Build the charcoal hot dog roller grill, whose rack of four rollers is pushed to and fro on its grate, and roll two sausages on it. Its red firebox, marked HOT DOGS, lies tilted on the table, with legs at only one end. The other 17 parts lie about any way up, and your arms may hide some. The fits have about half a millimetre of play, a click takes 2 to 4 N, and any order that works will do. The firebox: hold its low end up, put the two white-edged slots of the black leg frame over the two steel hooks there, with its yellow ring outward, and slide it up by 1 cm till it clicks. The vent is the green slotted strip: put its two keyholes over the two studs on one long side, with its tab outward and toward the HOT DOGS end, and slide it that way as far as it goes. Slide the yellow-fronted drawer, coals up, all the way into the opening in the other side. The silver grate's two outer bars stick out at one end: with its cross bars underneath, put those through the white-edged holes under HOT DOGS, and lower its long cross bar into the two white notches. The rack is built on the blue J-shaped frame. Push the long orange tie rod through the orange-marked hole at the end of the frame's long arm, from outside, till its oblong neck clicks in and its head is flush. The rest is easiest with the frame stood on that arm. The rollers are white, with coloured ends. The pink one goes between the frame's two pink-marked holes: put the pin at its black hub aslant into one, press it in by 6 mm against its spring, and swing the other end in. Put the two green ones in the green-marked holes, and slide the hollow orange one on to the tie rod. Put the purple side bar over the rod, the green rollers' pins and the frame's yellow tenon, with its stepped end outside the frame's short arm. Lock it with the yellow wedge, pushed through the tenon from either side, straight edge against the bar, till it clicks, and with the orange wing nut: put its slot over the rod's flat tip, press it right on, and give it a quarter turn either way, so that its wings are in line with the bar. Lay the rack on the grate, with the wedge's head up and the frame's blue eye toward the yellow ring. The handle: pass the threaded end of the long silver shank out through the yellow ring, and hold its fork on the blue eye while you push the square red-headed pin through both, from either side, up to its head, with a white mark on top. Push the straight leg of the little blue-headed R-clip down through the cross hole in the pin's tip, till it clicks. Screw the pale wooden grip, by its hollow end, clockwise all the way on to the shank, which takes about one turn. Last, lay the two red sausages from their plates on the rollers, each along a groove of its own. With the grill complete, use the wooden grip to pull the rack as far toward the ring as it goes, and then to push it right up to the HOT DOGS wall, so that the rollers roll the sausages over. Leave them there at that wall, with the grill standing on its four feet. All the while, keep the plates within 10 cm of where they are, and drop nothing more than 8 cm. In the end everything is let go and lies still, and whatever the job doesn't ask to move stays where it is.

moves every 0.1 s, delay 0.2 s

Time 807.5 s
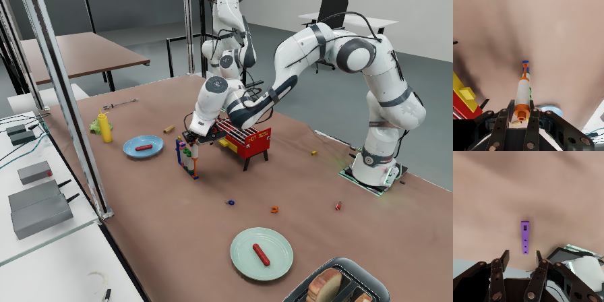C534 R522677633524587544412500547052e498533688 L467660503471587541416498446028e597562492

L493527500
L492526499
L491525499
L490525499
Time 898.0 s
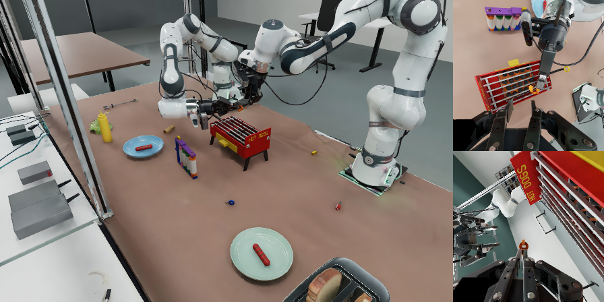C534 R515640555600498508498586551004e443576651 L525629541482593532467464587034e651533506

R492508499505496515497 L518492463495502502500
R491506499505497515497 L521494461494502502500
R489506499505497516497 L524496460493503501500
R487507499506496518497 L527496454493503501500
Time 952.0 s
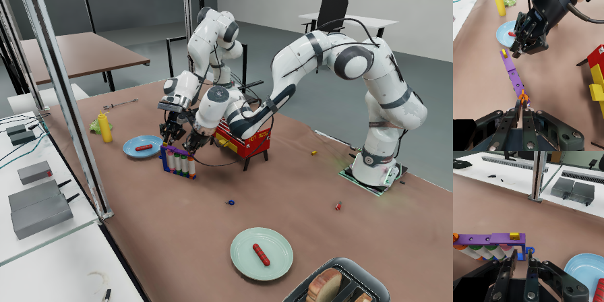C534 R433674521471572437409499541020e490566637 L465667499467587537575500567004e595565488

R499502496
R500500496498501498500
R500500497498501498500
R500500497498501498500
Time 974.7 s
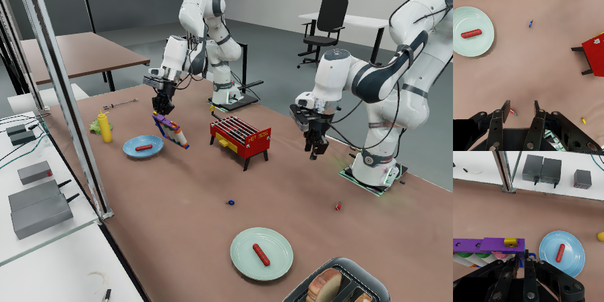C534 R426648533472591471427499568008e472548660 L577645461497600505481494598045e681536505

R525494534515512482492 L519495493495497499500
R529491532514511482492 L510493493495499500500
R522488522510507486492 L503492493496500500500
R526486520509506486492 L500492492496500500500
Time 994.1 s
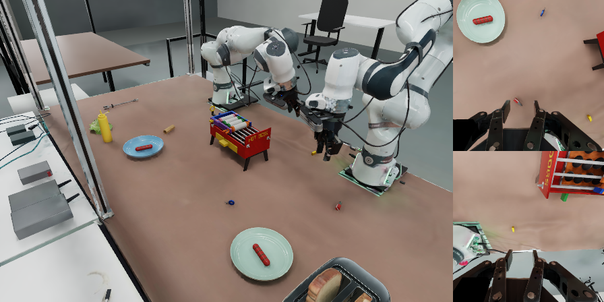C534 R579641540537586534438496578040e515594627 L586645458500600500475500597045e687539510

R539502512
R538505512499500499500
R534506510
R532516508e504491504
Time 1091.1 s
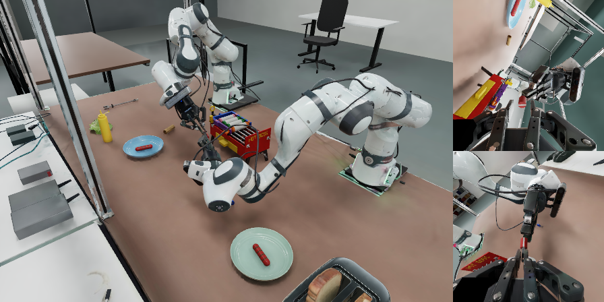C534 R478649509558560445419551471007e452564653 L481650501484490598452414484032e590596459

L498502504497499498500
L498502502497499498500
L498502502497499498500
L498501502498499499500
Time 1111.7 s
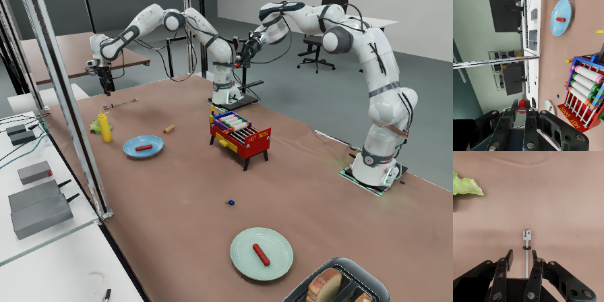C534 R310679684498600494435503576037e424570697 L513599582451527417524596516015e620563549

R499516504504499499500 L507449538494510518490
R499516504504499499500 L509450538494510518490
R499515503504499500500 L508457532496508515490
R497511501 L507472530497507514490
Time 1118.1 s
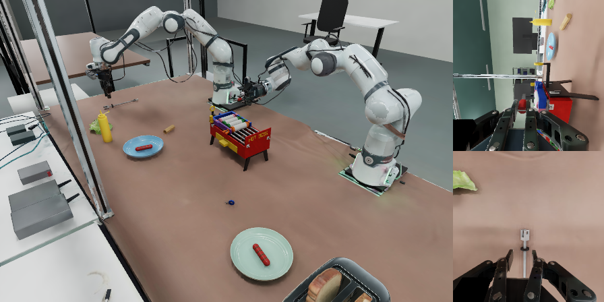C534 R309683685498600498434500575037e423572697 L517653603431500427498600502015e619592567

L492519492
L491516494
L491514494
L491513495
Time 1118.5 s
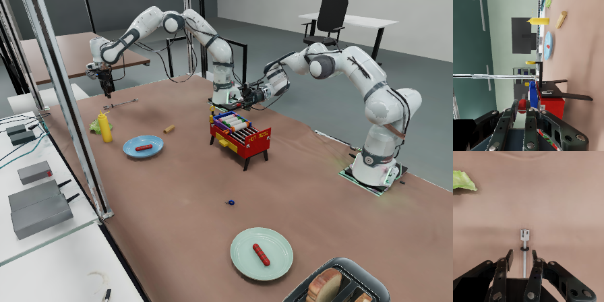C534 R309683685498600498434500575037e423572697 L516659600431499427498600501015e618595567

L493511496
L493511497
L493511497
L493512497
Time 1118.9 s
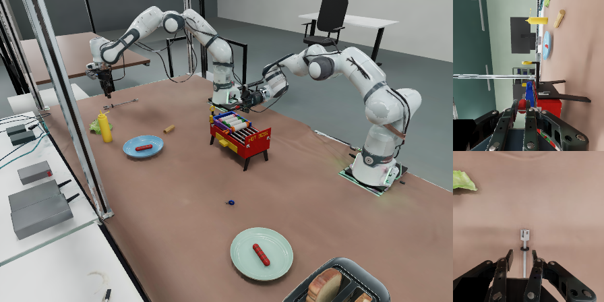C534 R309683685498600498434500575037e423572697 L514661599431499427498600501015e617597567

L493511497
L494509497
L495507498
L496505499
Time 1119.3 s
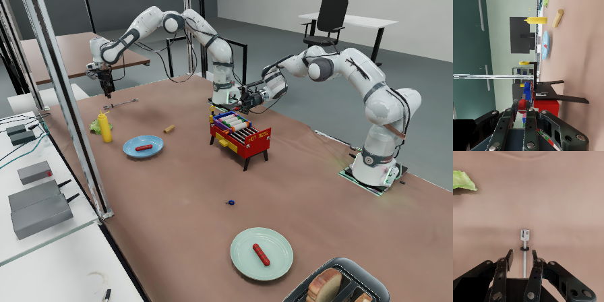C534 R309683685498600498434500575037e423572697 L513663599431500427498600501015e616598567

L496504499
L497504499
L497504499
L497505499
L497505499
L497505499
L497505499
L497505499
L497504499
L497503499
L498502500
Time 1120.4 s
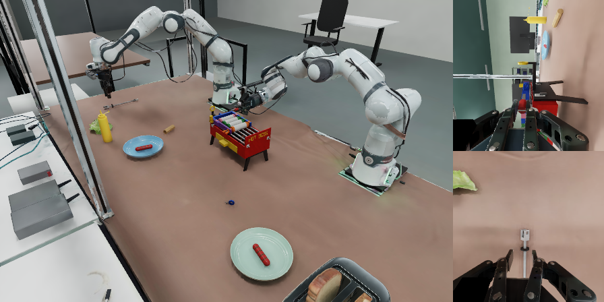C534 R309683685498600498434500575037e423572697 L513664598432500427498600501015e616599567

hold
hold
hold
hold
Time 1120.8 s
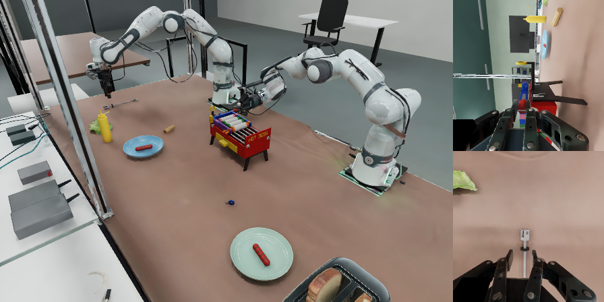C534 R309683685498600498434500575037e423572697 L512665598432500427498600501015e616600567

R500509500
R500518500
R500528500
R499535500
R497531499
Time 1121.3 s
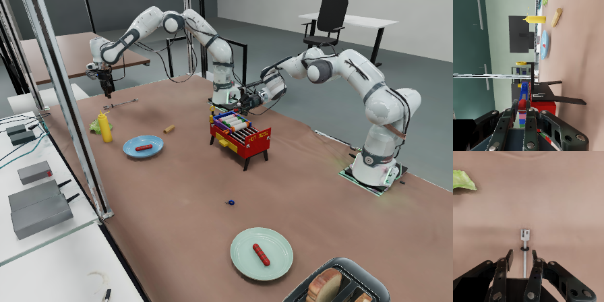C534 R310684685498600498434500575037e423572697 L512665598432500427498600502015e616600567

R495529499
R494525499
R493521499
R493517499
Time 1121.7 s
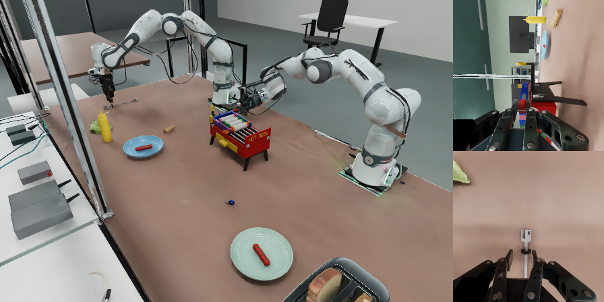C534 R311691685500600498434501575037e421575696 L512665598432500427498600502015e615600567

R493516499
R492515499
R492515499
R492516499
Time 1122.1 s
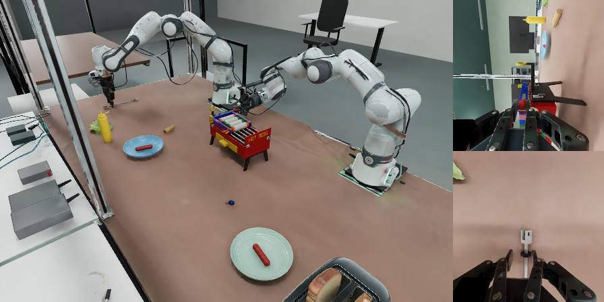C534 R311695685500600498434501575037e420577696 L512665598432500427498600502015e615600567

R492516499
R491515499
R491513499
R491510499
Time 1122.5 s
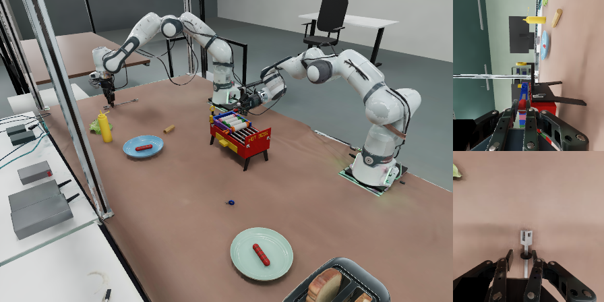C534 R311697685500600498434501575037e420578696 L512665598432500427498600502015e615600567

R491508499
R491507499
R491507499
R491507499
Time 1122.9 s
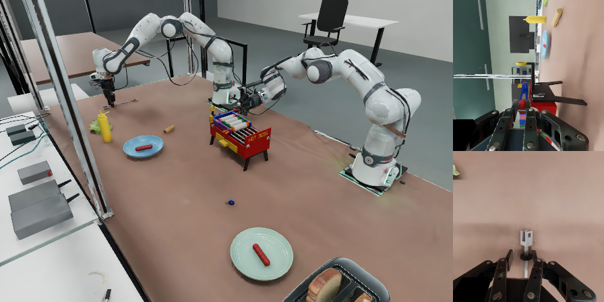C534 R311698685500600498434501575037e419579696 L512665598432500427498600502015e615600567

R491507499
R492507499
R494506499
R496504499
R498501500
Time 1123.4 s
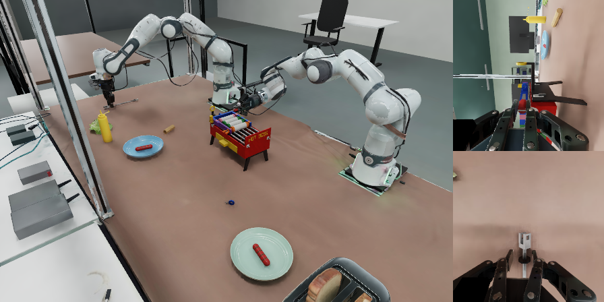C534 R310699685498600498434500575037e419580696 L512665598432500427498600502015e615600567

hold
hold
hold
hold
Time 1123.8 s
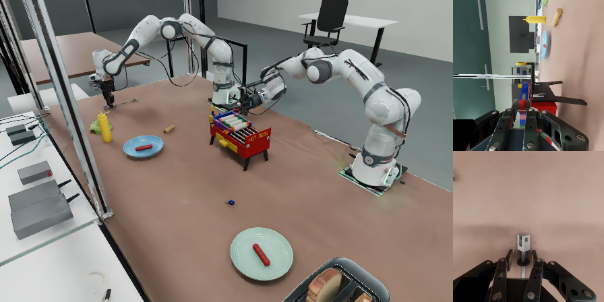C534 R309700685498600498434500575037e419581696 L512665598432500427498600502015e615600567

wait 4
R500500500500500500463
R500500500500500500463
R500500500500500500464
R500500500500500500479
R500500500500500500493
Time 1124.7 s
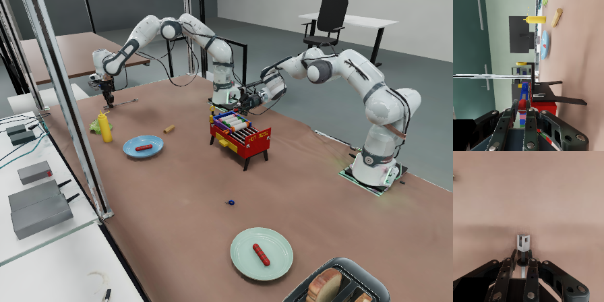C534 R309700685498600498434500575014e419581696 L512665598432500427498600501015e615600567

R500500500500500500493
R500500500500500500493
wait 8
R500488500
R500476500
R499462500
R501450500
R502437500
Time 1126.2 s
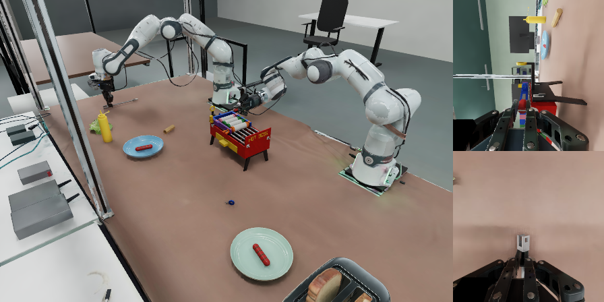C534 R308698685497600498434499575008e419580696 L512665598432500427498600501015e615600567

R502429500
R503422501
R503419501
R505419502
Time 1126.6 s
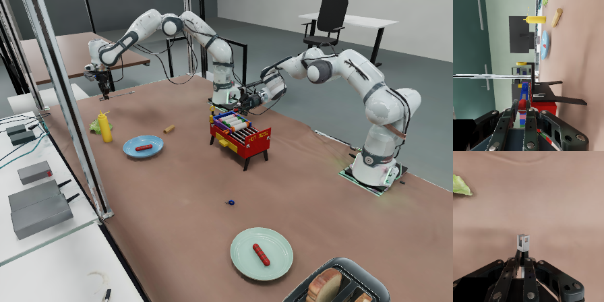C534 R305682684496600498434499575008e421575696 L512665598432500427498600501015e615600567

R507419502
R510421502
R512421502
R515428497
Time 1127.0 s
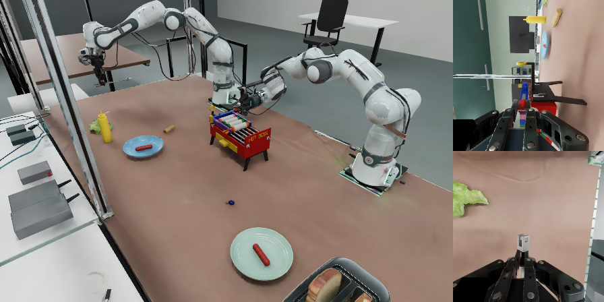C534 R304659684496600498434499575008e425568697 L512665598432500427498600501015e615600567

R518434491500500497493
R521452478499498497493
R522467467499496496493
R520481468498496496493
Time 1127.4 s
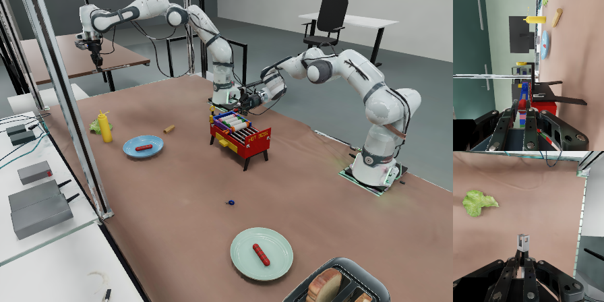C534 R306638682496600498433499574008e429563696 L512665598432500427498600501015e615600567

R521491464498496495493
R521496462497496495493
R522498458496495495493
R518497467497496496493
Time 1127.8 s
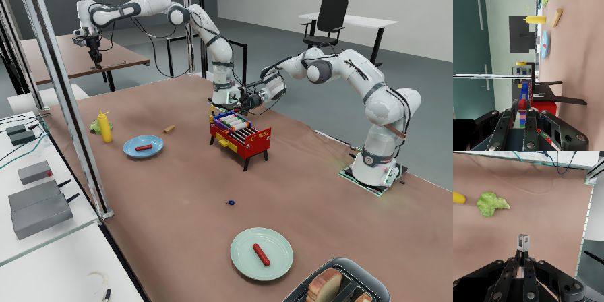C534 R310632672499600498429501570008e431562693 L512665598432500427498600501015e615600567

R520498466497496496493
R522498465496496495493
R525499459496495494493
R522499468497496495493
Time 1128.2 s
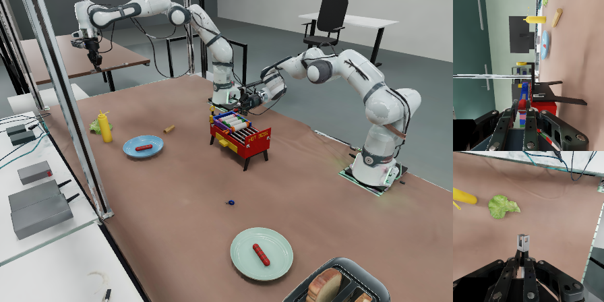C534 R314633661501600496425503566008e431562690 L512665598432500427498600501015e615600567

R523499467497496495493
R524499466497496495493
R527500461496495494493
R523500470497496495493
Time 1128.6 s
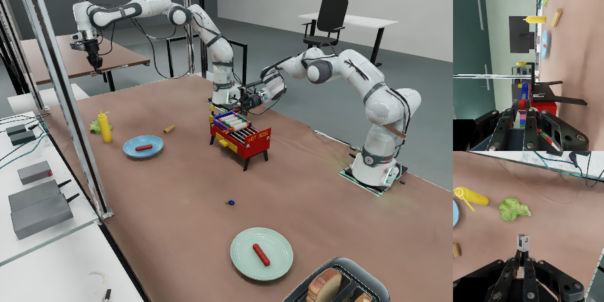C534 R318633651504600494421507561008e432562688 L512665598432500427498600501015e615600567

R524500468497496495493
R526501467497495495493
R530502462497494494493
R525502470497496495493
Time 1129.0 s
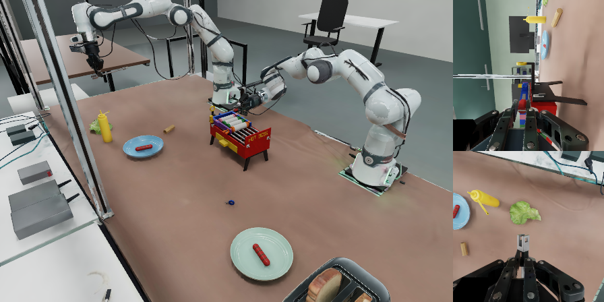C534 R323633640507600493418510557008e433562685 L512665598432500427498600501015e615600567

R527501469497496495493
R529501468497495494493
R533501464497494494493
R527500472498496495493
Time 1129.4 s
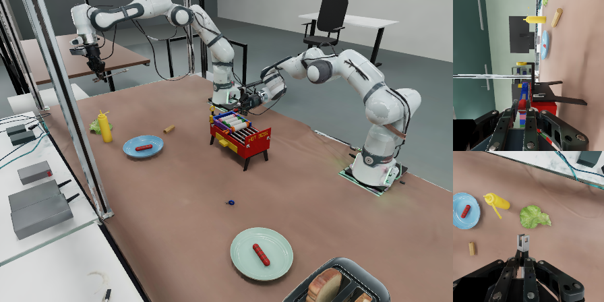C534 R329634630510599491415513552008e433562682 L512665598432500427498600501015e615600567

R528500471498495495493
R531500471497495494493
R535501466497494493493
R529501474498495494493
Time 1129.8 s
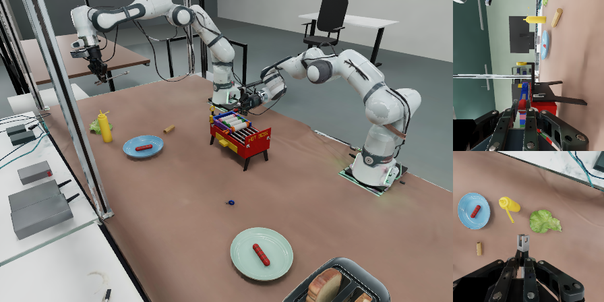C534 R335635620513599491413516546008e434562680 L512665598432500427498600501015e615600567

R530500473498495494493
R532500472498495494493
R536500467497494494493
R530500475498495495493
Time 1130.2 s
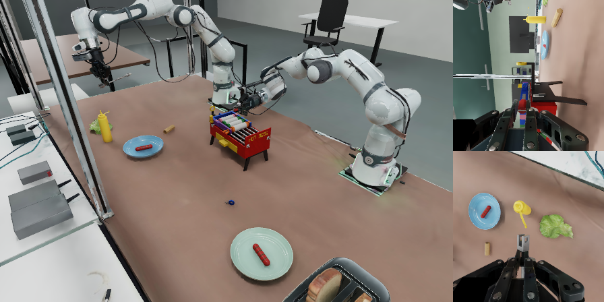C534 R342635611517598490411519541008e436562677 L512665598432500427498600501015e615600567

R532500475498495494493
R534499474498494494493
R539499470498494493493
R532499477498495494493
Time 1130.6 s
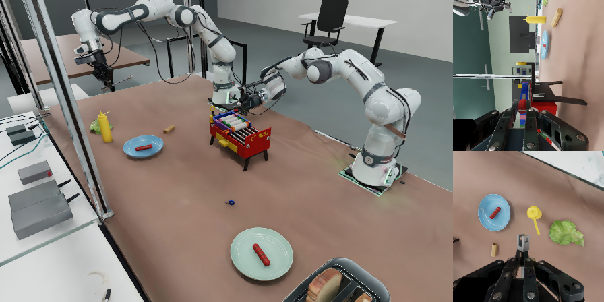C534 R350636602520597490409523535008e437562674 L512665598432500427498600501015e615600567

R534499477498495494493
R536499476498494494493
R540499473498493494493
R533499479499494495493
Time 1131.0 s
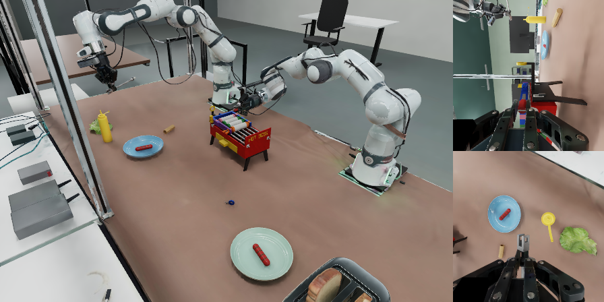C534 R358636594524597490408526529008e438562672 L512665598432500427498600501015e615600567

R536499479499494494493
R538499478499494494493
R542499475498493493493
R534498481498495494493
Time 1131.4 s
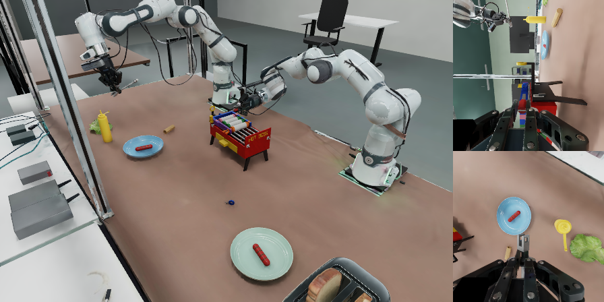C534 R367636586527596491407529523008e440562669 L512665598432500427498600501015e615600567

R536498481499494494493
R539498481499494494493
R544498478499493493493
R536498483499494494493
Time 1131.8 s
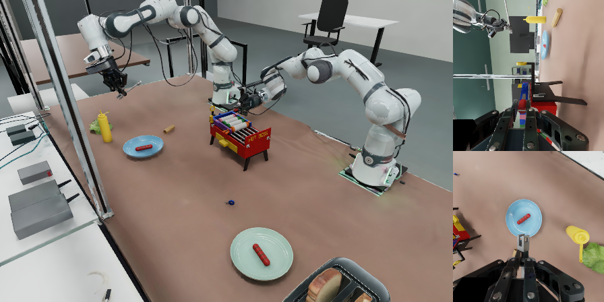C534 R375636579531595492407532518008e441562667 L512665598432500427498600501015e615600567

R538498483499494494493
R540497483499494494493
R545497480499493493493
R537497486499494494493
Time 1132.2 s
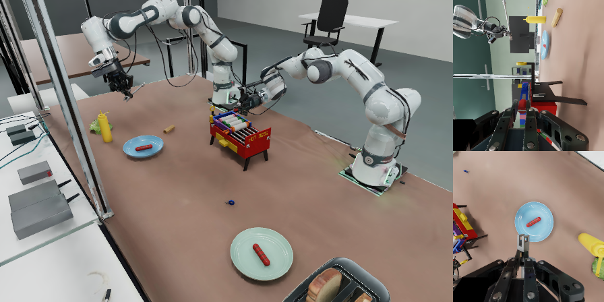C534 R385636572534594493407535511008e443562665 L512665598432500427498600501015e615600567

R539497486499494494493
R542497486499493493493
R547496484499492493493
R538496488500494494493
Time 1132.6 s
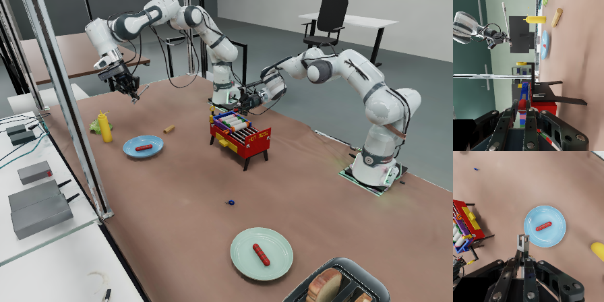C534 R395636566538592495408538506008e445562662 L512665598432500427498600501015e615600567

R540496488500493494493
R542496488500493493493
R548496486499492493493
R538496489499494494493
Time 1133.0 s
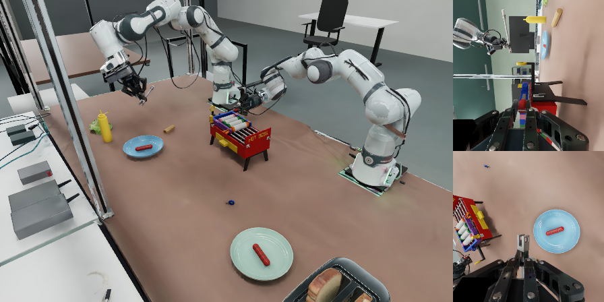C534 R405636561541591497409541499008e446562660 L512665598432500427498600501015e615600567

R540496490500493494493
R543496491500493494493
R549495489500492493493
R539496492500494494493
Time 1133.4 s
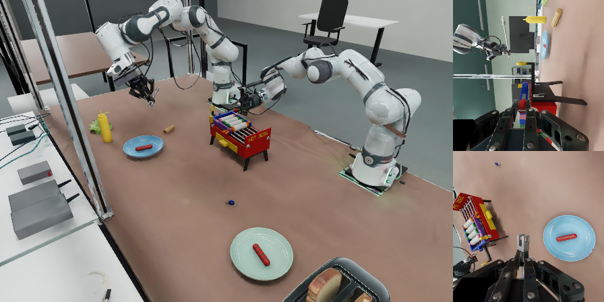C534 R416636556544590500411544493008e448562658 L512665598432500427498600501015e615600567

R541495493500493494493
R543495494500493493493
R549495493500492492493
R540495496500494494493
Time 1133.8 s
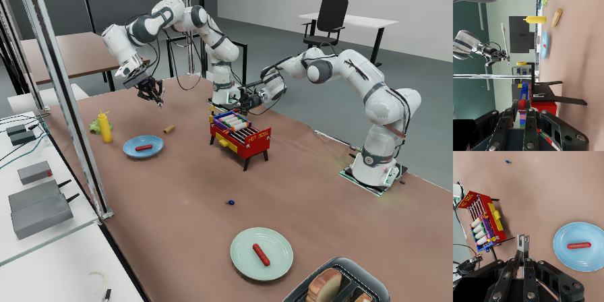C534 R427636552547588503413547488008e451563656 L512665598432500427498600501015e615600567

R542495496500493494493
R544494497500493494493
R550494496500492493493
R540494499501493494493
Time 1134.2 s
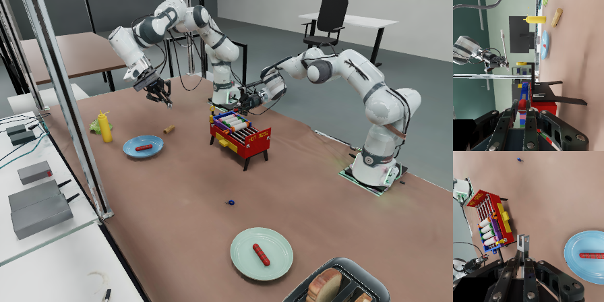C534 R438635549550586505415550482007e453563654 L512665598432500427498600501015e615600567

R542494500501492494493
R544494500501492493493
R550493499501491492493
R540494500500493493493
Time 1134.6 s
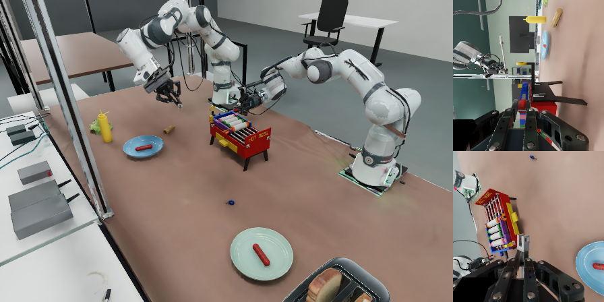C534 R450635547552585509419553477007e455563652 L512665598432500427498600501015e615600567

R542494501500493494493
R544493502500493494493
R550492503501491493493
R540493504501493494493
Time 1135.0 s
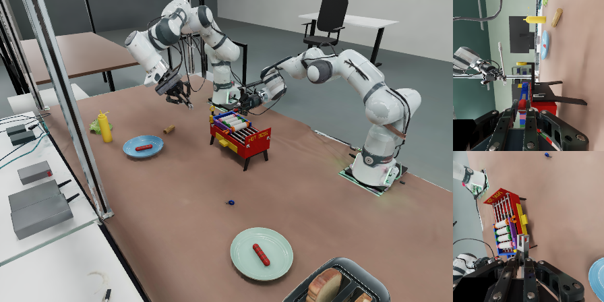C534 R461634545555582513422556472007e457563650 L512665598432500427498600501015e615600567

R542493505501492494493
R544493505501492493493
R549492506501491493493
R539493506501493494493
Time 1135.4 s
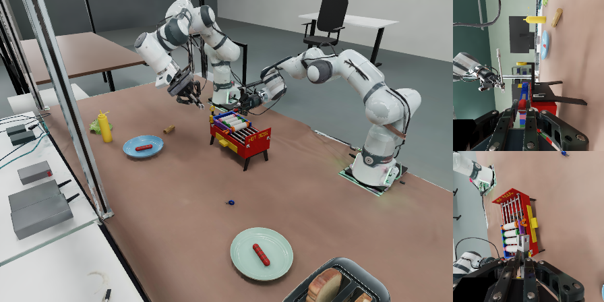C534 R473634544557581517426559467007e460563648 L512665598432500427498600501015e615600567

R541493508501492494493
R543492509501492493493
R549491510502491492493
R540492510501492494493
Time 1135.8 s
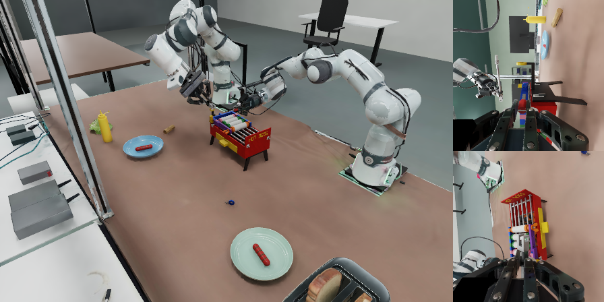C534 R484633544558579521431561462007e462564647 L512665598432500427498600501015e615600567

R541493511502492494493
R543492512502492493493
R548491513502491493493
R538492512501493494493
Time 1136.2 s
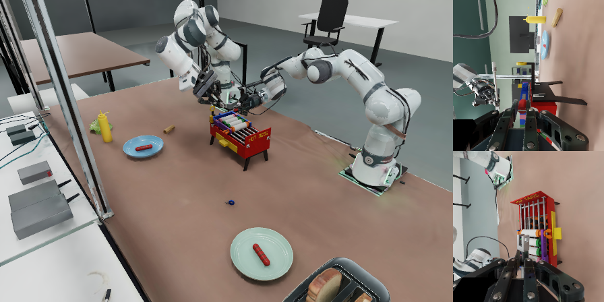C534 R496632545559576526436564458007e465564645 L512665598432500427498600501015e615600567

R539498512501492494493
R540503514502492493493
R535504512502493494493
R530516511501494494493
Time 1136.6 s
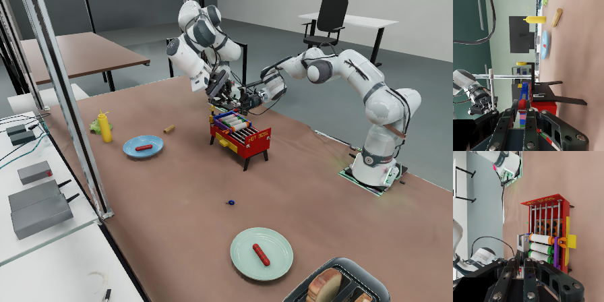C534 R507632547560574531441567455007e468564643 L512665598432500427498600501015e615600567

R524527509500495495493
R517525507500496495493
R511531508500497496493
R506531508499498497493
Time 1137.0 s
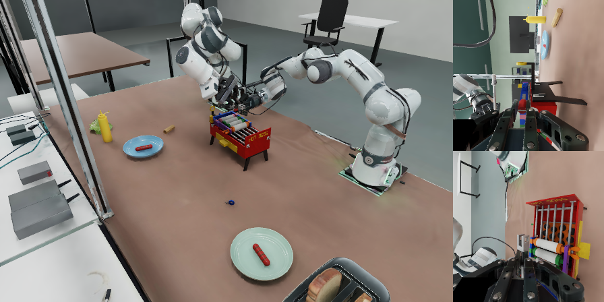C534 R515638549560572535445569453007e469566642 L512665598432500427498600501015e615600567

R503527507
R499525509
R497521510
R496517510
